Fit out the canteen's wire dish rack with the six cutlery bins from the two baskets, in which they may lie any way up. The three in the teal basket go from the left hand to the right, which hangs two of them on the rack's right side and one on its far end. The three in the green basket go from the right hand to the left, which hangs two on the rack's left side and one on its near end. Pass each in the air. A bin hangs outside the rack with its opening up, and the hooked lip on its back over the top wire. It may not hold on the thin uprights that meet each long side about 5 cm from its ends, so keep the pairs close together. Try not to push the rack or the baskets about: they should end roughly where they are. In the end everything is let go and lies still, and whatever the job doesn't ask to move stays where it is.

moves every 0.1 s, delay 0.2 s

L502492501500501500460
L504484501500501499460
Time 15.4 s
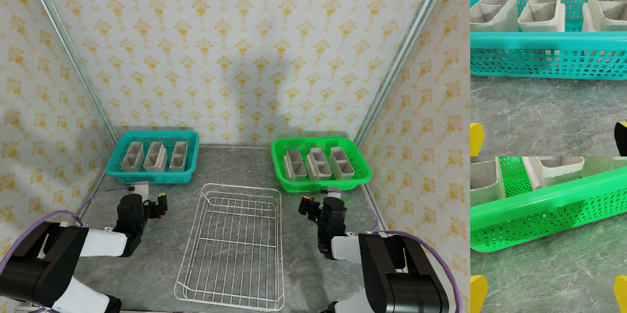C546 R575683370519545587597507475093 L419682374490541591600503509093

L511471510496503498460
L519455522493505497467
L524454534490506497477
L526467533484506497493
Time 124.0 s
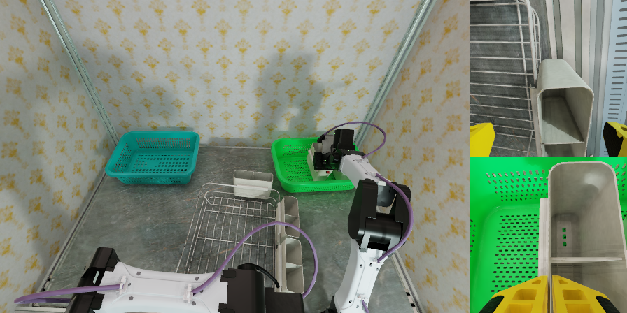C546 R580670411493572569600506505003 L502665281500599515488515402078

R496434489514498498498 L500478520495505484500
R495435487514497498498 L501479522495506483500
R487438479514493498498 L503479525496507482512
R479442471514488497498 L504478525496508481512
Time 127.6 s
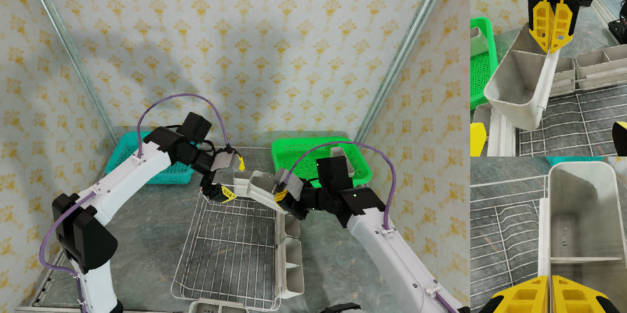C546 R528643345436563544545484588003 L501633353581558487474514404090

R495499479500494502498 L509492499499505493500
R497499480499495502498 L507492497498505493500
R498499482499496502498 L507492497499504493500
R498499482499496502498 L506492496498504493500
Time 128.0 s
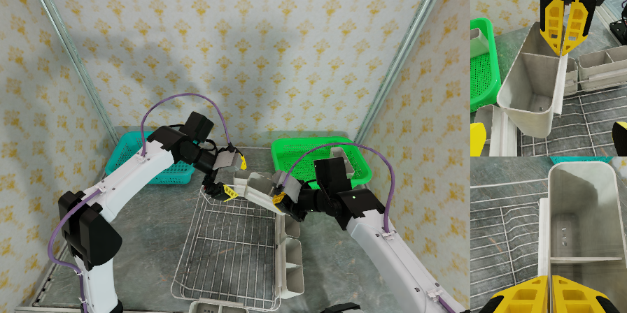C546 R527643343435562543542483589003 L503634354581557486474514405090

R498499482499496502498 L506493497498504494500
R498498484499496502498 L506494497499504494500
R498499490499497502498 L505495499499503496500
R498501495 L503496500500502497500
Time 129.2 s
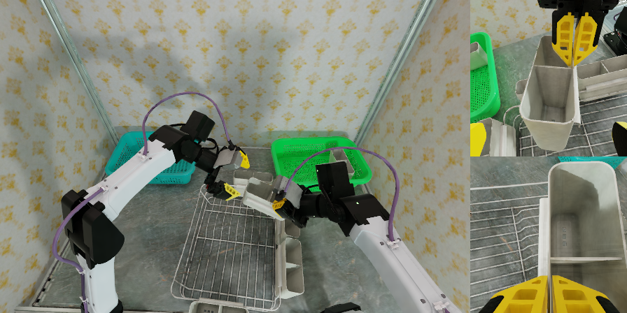C546 R526643339432562540539484591003 L505631353584551481471514405090

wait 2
L508506499500501501500
L517510498499503501500
L516510498499503501500
L518511495499504501500
L518509491499504501500
L519507491500504501500
L518507492499504501500
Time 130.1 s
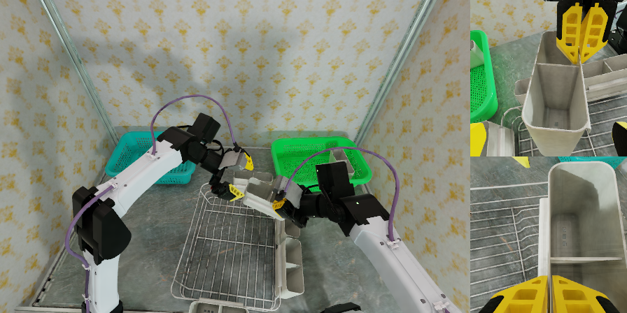C546 R526643339432562540539484591003 L508635354583552479469512406090

L514506494499503501500
L511506495499502501500
L510505493499502502500
L512505492499503501500
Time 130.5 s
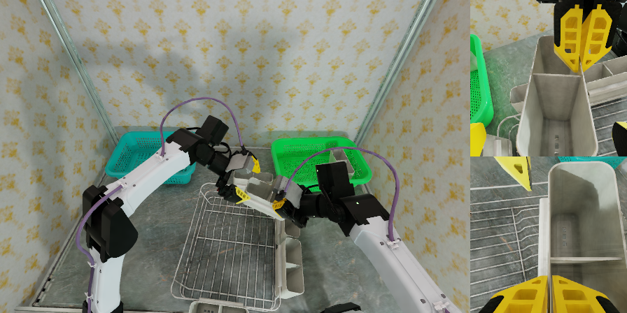C546 R526643339432562540539484591003 L512637353582552476465512407090

L513506492499503501500
L511507492498503502500
L508505493
L505503493
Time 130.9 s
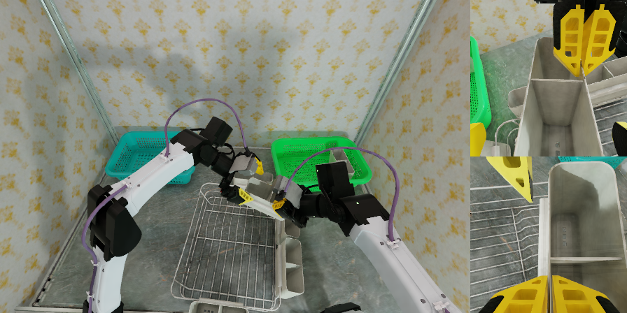C546 R526643339432562540539484591003 L515638353582552475464512408090

L503503492
L502503492
L502503492
L502502492
L501502494
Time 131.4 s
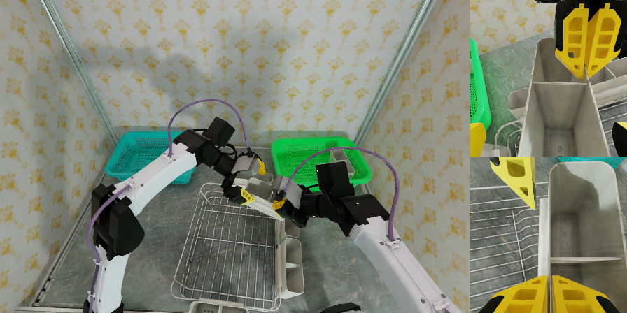C546 R526643339432562540539484591003 L516638353581552474463512408090

L499502497
L498501499
L499501500
hold
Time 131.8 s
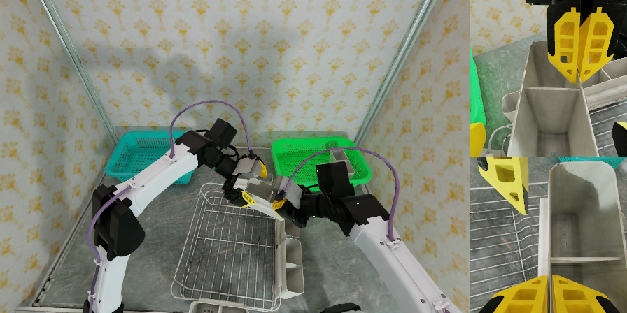C546 R526643339432562540539484591003 L517639351581552472461511408090

hold
L499500501500499500460
L499501501500499500460
L499501501500499500460
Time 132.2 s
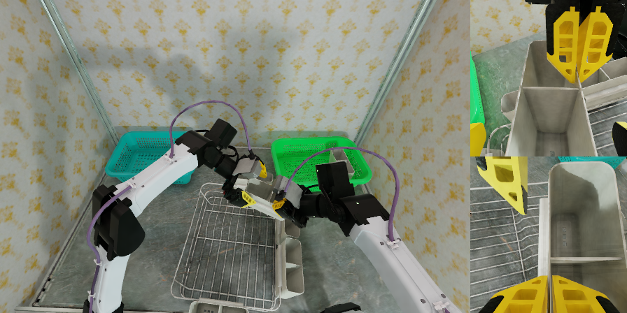C546 R526643339432562540539484591003 L517639351580552472461510408081

L499500502501499500460
L499500502501499500460
L499500502501499500460
hold
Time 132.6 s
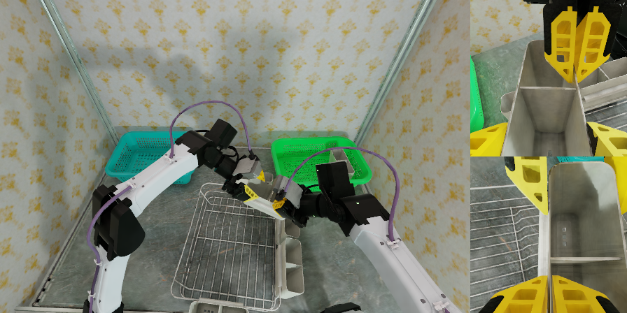C546 R526643339432562540540484590003 L517639350580553472461510408051

R499499499500499500522
R499499499500499500522 L499499502
R499498499500499500515 L499498501
R499498499 L500493500
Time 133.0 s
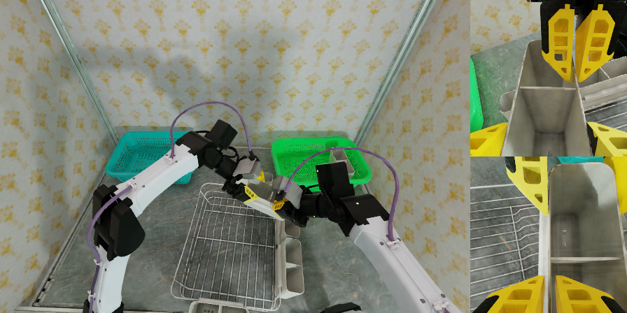C546 R526643339433562540540484590015 L516640351580553472462510408051

L501492499
L501492498
R505493498503502501500 L501493498
R511489498507505501500 L500493499
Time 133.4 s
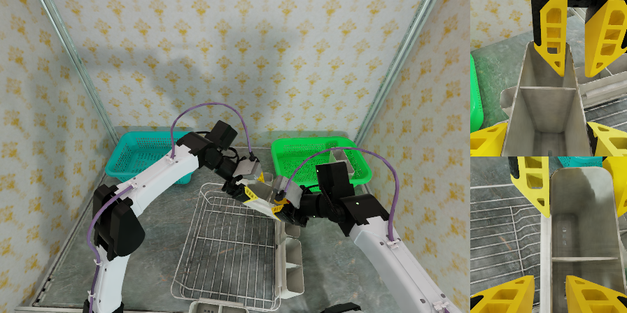C546 R526643339432562540540484590023 L516641351580554473462510408051

R519482493510508501500 L492491499501495496490
R526479489513510502500 L485490498502490495490
R531482489512512502500 L474487494502484493490
R533487490511513503500 L467481498504479491490
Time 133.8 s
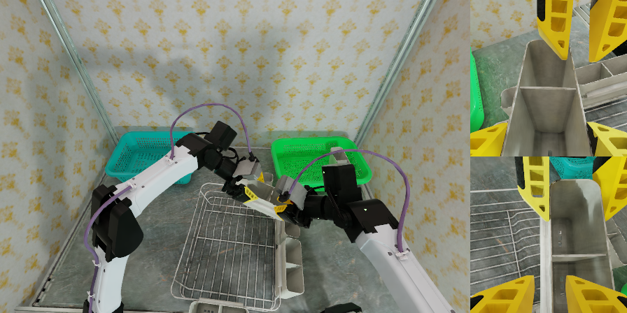C546 R528638337433557547542478588023 L515642350580554474464509407051

R535497501507514502500 L464481502504476489490
R538506511504515501500 L466482505504475489490
R528509514502511501500 L479487510504481491490
R527514517500511500500 L481489511503481492490
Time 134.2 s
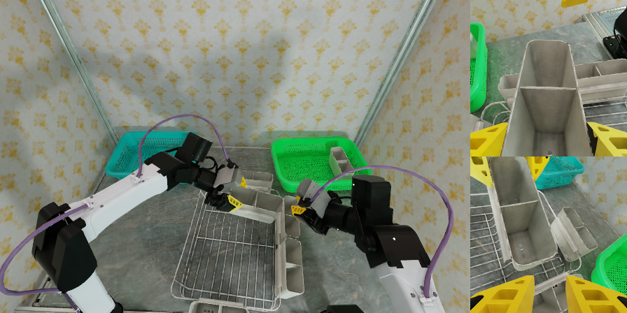C546 R539632334440549563555468577023 L503639344587548489482509402051

R528518520499512500500 L479492511502481493490
R529518521498512500500 L476496508501481494490
R533520524498514500500 L475492507502480493490
R534521526497515500500 L474491508503479492490
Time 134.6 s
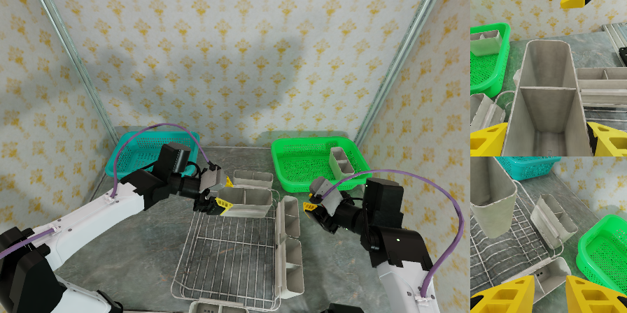C546 R548635338449548571565468569023 L495637343591542504500509400051

R532520525497515500500 L476494508502480493490
R534519527497516500540 L473494510502479493490
R537520530497518500540 L472494510502478493490
R535518527498517500532 L475496511502480494490
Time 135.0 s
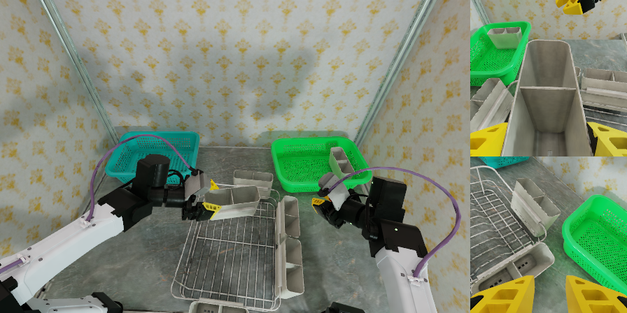C546 R557640345456551574573471563033 L487636341591537519517508402051

R536518529498517500512 L474496511502479493490
R537519531498518500506 L473497512502478493490
R534517528498516500500 L475499512502479494490
R535516530498517500500 L474497513502478493490
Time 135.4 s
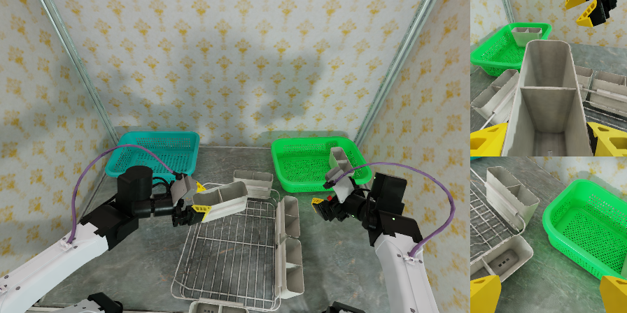C546 R565644353464552577579474555073 L479637340589532533533505406051

R537514532499518500500 L472497514502477492490
R534512530499516500500 L474499514502479493490
R536508533500517500500 L473499515502478493490
R537504537501517499500 L472500516503476492490
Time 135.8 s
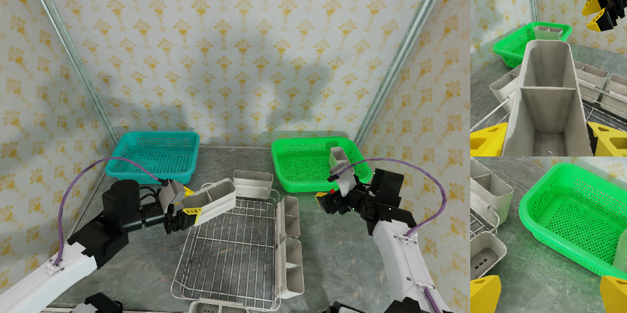C546 R572650360471555578585477547073 L472638339584528547549501413051

R535500534503516499500 L474500515503478493490
R536502535502517499500 L472501516503477493490
R538503536502518499500 L471500517503476492490
R535502534502516499500 L473500516503478493490
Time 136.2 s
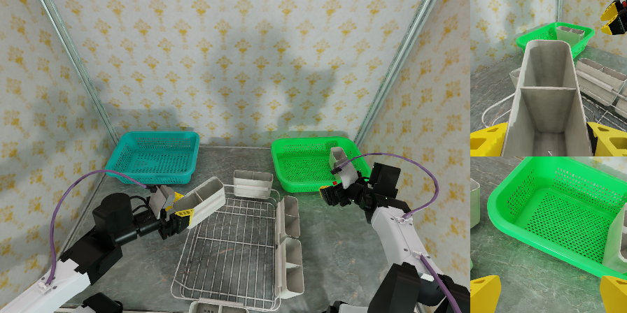C546 R579654369478557579589480540073 L466641339576525560563496422051

R536503536502517499500 L472501517503477493490
R537503537502517500500 L471501518504475492490
R535502534502516499500 L473501516504478493490
R536504535502517500500 L472502516504477492490
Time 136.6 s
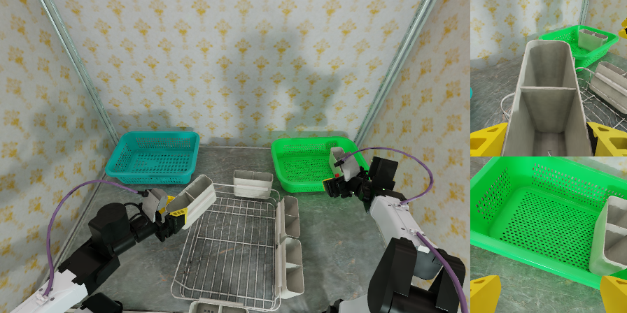C546 R585657378485557581593481531073 L460645341566523572575491434051

R537504536502517500500 L472501517504475491490
R535503533502516499500 L475499515505478492490
R536506534501517500500 L475501515505477492490
R537507535501517500500 L473502515505476491490
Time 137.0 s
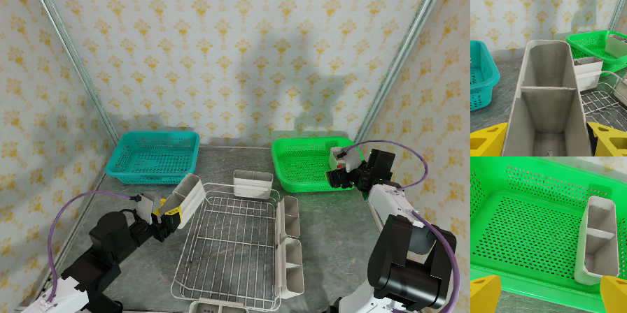C546 R592660388491557581596482523073 L453650344552522582585486449051

R534506531501516500500 L476500513505478492490
R532514527498516500500 L474505515504476491490
R530520523496515501500 L473509517504474490490
R527521520496514501500 L477516517502475492490
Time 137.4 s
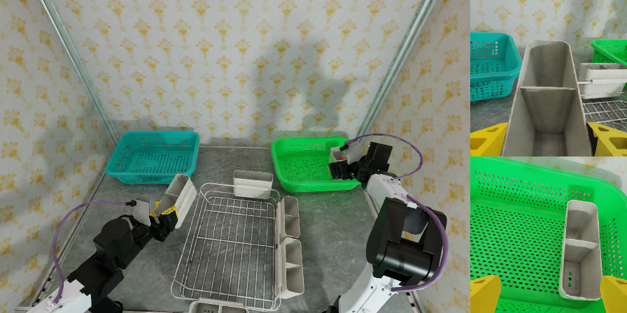C546 R598662398497558582597483515073 L448654346539520590592481465051

R522523513495512501500 L482520516501478494490
R518520506495510501500 L487513514502481495490
R516514505497509500500 L489503511505485495490
R514510503498508500500 L493497508506489496490
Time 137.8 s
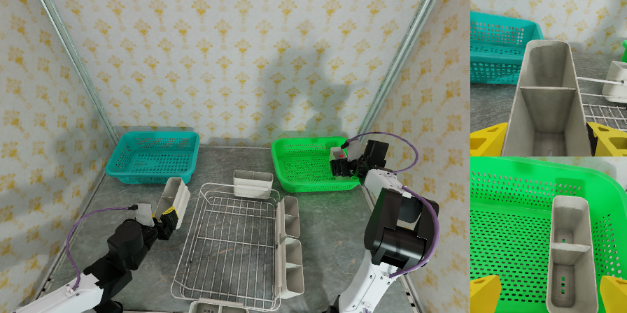C546 R602667404501560580598485510073 L444664350523526594596477483051

R513509501498507500500 L496497506505492498490
R513508501498507500500 L498502505502494500490
R512508502498506500500 L498504504501495501490
R512507502498506500500 L498504504501495501490
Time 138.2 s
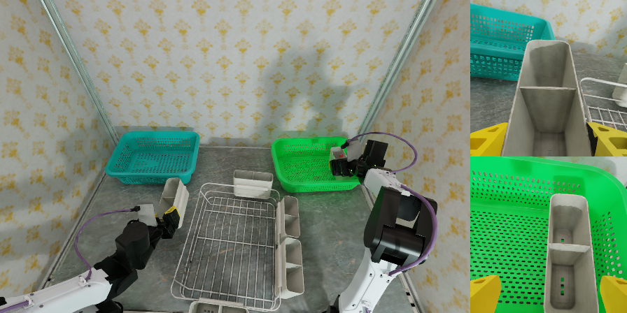C546 R603668404502561580599486509073 L444667352517525595596476489051

R510506501499505499500 L499503504502495501490
R508504500499504499500 L500503504502496501490
R505501500 L499502504502496501490
R504501500 L497498504503495500490
